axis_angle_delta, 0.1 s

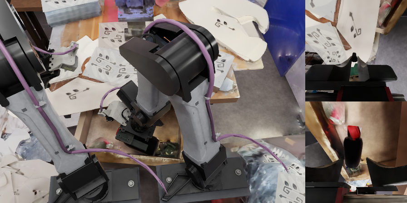R 178 10 -64, 14 29 -95, 91 -41 0, 79. L 326 294 77, 0 -21 -98, -100 -3 1, 19. Camera -116 3 699, 48 -5 -87, -10 -99 0

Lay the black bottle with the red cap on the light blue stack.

right position: 0.0 0.0 -0.8; rotation: 0.54 -0.48 -0.69 0.4; gripper: 7.9
left position: 0.0 0.0 0.0; rotation: 0.99 0.06 -0.09 0.1; gripper: 0.0
